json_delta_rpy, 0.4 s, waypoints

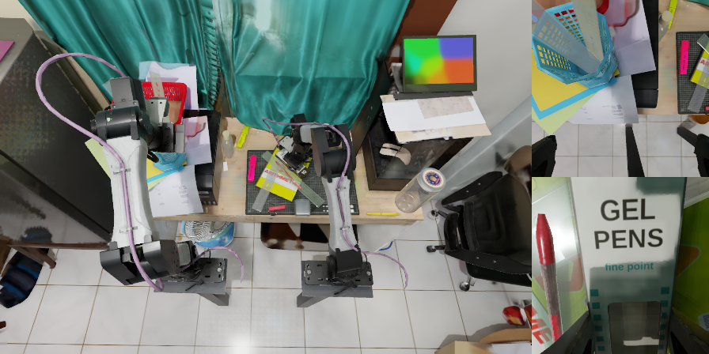R 446 -114 38, 7 8 -99, 72 -70 -1, 45. L 274 271 436, 46 2 -89, 2 -100 -1, 90. Camera -154 3 1081, 46 0 -89, 2 -100 1

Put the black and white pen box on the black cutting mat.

{"right": {"position": {"x": 2.7, "y": 0.6, "z": 35.7}, "rotation": {"roll": 0.2, "pitch": -0.6, "yaw": 0.0}, "grip": 0.47}, "left": {"position": {"x": -0.1, "y": 0.0, "z": 0.0}}}
